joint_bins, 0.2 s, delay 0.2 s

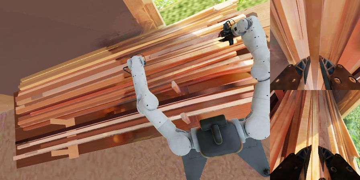R joints -171 61 144 -32 63 -16 69, 623 -210 230, 21 56 -80, 97 -1 26, 16. L joints 161 63 -124 -37 -29 6 -61, 619 444 235, 25 34 -91, -97 0 -26, 21. Camera 1 5 1708, 28 29 -92, -20 -92 -35

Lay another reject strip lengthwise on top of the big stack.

127 130 128 132 129 126 131 114 130 129 128 133 128 125 126 115
